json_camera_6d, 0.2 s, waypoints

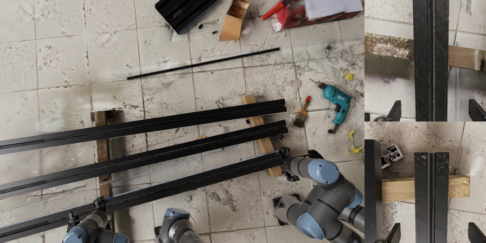R 454 190 989, -2 10 100, 26 96 -9, 88. L -333 401 959, -1 9 100, -26 -96 9, 88. Camera 1198, 0 -9 -100
{"right": {"position": [0.454, 0.190, 0.989], "rotation": [0.965, -0.258, 0.045, 0.261, 0.961, -0.088], "gripper": 0.088}, "left": {"position": [-0.333, 0.401, 0.959], "rotation": [-0.966, 0.258, -0.032, -0.260, -0.961, 0.088], "gripper": 0.088}}

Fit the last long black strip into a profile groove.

{"right": {"position": [0.454, 0.188, 0.968], "rotation": [0.965, -0.259, 0.045, 0.262, 0.961, -0.089], "gripper": 0.088}, "left": {"position": [-0.334, 0.398, 0.937], "rotation": [-0.965, 0.258, -0.033, -0.260, -0.962, 0.087], "gripper": 0.088}}
